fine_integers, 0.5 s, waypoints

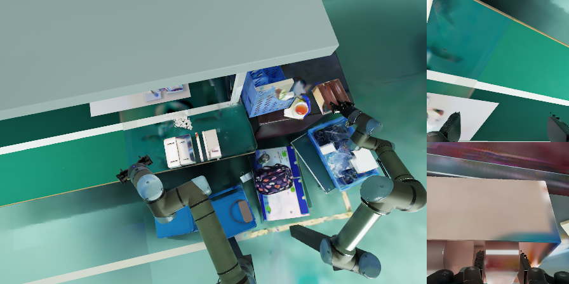R 883 -458 85, 76 13 -64, -17 99 0, 36. L 637 719 420, 43 47 -77, -51 83 22, 88. Camera 461 381 1378, 22 -3 -97, -16 -99 0
88308,-45758,8539,-1923,22558,913,3563,63720,71936,41976,-5847,24536,5050,8759

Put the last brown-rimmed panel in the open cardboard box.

87379,-45884,9945,-1930,22551,919,4972,63705,71939,41984,-5849,24533,5055,8760
